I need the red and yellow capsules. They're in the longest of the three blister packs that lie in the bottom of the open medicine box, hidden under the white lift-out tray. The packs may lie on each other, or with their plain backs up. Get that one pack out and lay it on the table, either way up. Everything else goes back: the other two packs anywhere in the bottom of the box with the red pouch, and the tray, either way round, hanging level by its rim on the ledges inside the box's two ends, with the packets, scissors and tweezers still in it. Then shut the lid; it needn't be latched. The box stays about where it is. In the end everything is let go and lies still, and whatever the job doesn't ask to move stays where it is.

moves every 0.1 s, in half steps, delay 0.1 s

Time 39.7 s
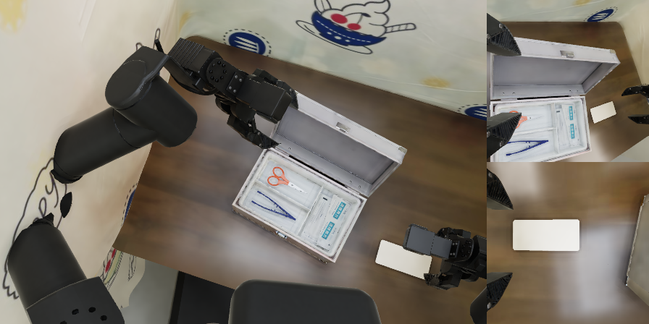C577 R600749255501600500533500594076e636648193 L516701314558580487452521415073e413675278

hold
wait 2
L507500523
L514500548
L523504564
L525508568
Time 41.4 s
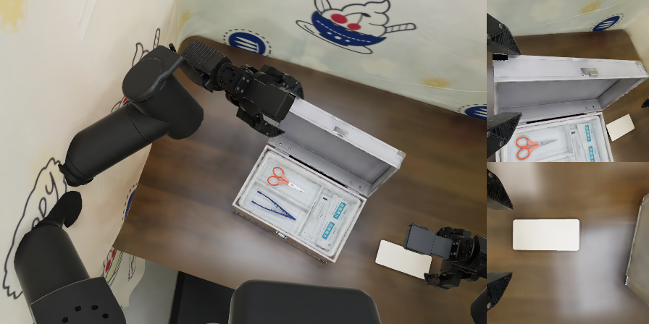C577 R600749256500600500533500594076e636649192 L520713323561579495451534420073e414679276

L469488430533510490500
L479498452517506495500
L481504451515508495500
L475504445525508493500
L477506452517506495500
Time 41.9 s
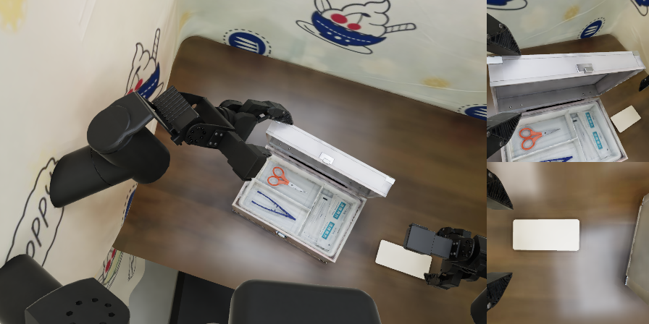C577 R600749256500600500533499594076e636649192 L514710310567573509449555434073e398676263

L479516450517508495500
L476522447525508493500
L477522451516506497500
L480534454516508497500
L480542454525508493500
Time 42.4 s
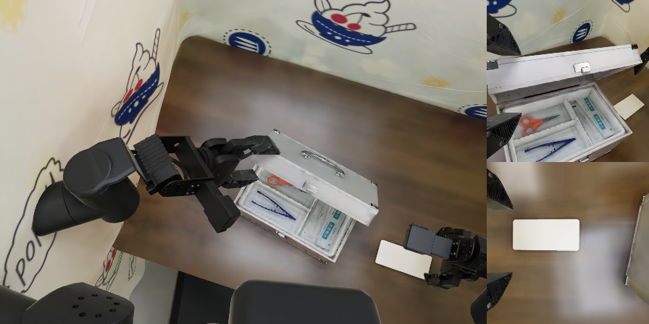C577 R600749256500600500533499594076e636649192 L509713299572567519449569449073e385667250

L482540455513506496500
L485546458513508496500
L485552465527510492500
L485548465513506496500
L489542472508504498500
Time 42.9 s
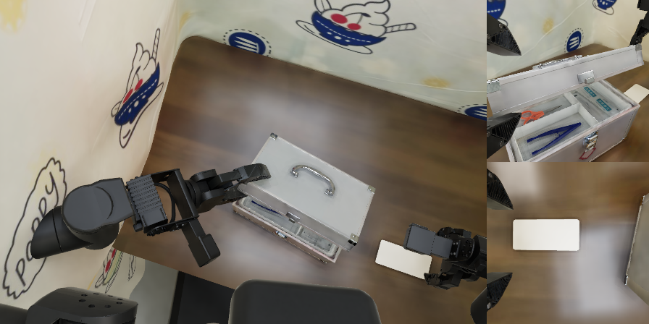C577 R600749256500600500533499594076e636649192 L505723291577557527451581469073e380659243

L495536483515504495500
L492544480513504496500
L493540483511504495500
L485528484507502496500
L476520482504502499500
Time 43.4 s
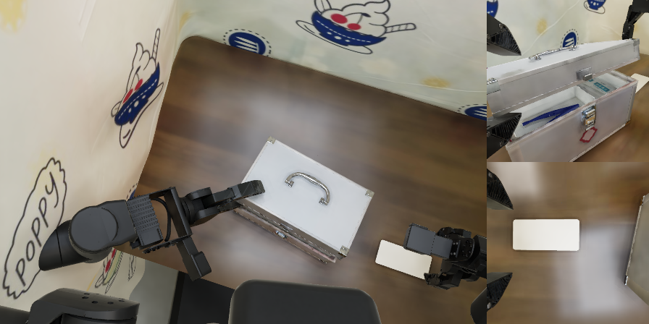C577 R600749256500600500533499594076e636649192 L503731287581551530453586481073e380659240

L468510484
L464506486
L460496485
L458488485
L440470487
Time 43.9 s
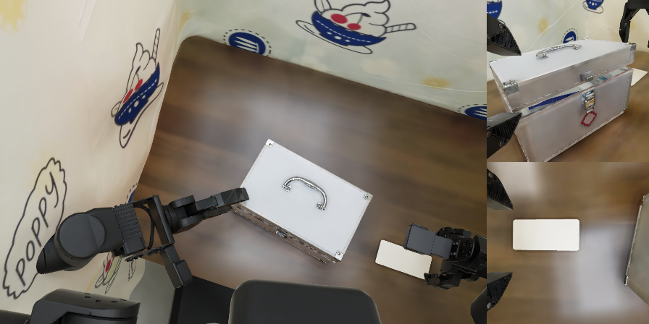C577 R600749256500600500533499594076e636649192 L495732284581550531453587483073e378649239

L423456486
L432462489
L450472492
L475486495
L491496498
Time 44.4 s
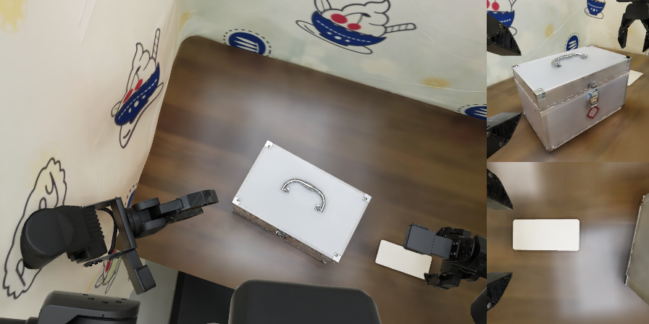C577 R600749256500600500533499594076e636649192 L480723282581550531453587482073e379627238

hold
hold
hold
hold
hold
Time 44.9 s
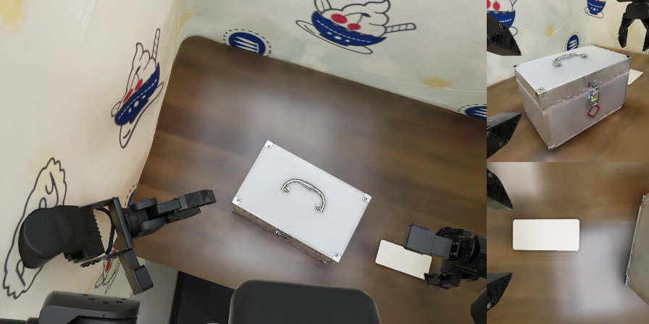C577 R600749256500600500533499594076e636649192 L480723282581550531453586482073e379625237

hold
hold
hold
hold
hold
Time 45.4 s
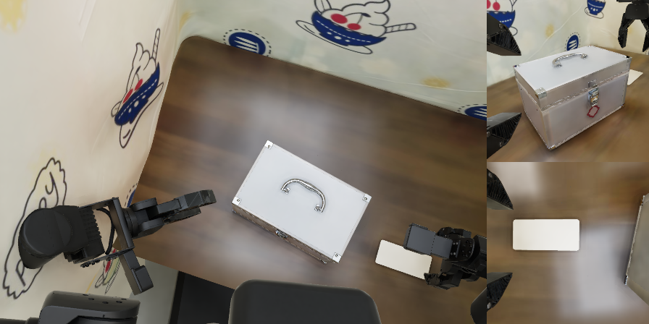C577 R600749256500600500533499594076e636649192 L480723282581550530453587482073e379625237

hold
hold
hold
hold
hold
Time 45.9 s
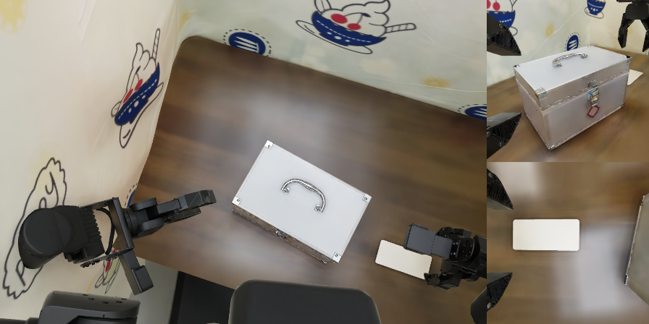C577 R600749256500600500533499594076e636649192 L480723282581550530453587482073e379625237

done
